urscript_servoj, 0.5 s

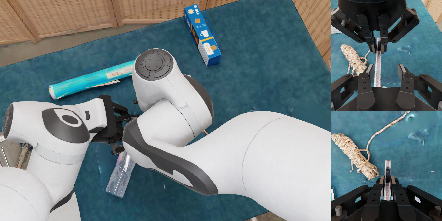R joints 41 1 -15 -139 0 141 71, 440 -42 152, 1 -1 -100, -100 0 -1, 10. L joints -22 0 9 -145 -69 132 86, 424 23 162, -1 -71 -70, -100 1 0, 43. Camera 169 3 995, 33 -8 -94, -23 -97 0
servoj([0.7127, 0.0247, -0.2643, -2.4302, -0.0081, 2.4581, 1.2391]) # right
rq_move(224) # right
servoj([-0.3891, 0.0038, 0.1539, -2.5342, -1.1980, 2.3053, 1.5092]) # left
rq_move(126) # left

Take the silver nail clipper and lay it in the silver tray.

servoj([0.7167, -0.0224, -0.2683, -2.4705, -0.0110, 2.4462, 1.2457]) # right
rq_move(254) # right
servoj([-0.3975, 0.0473, 0.1434, -2.5187, -1.2568, 2.3125, 1.5563]) # left
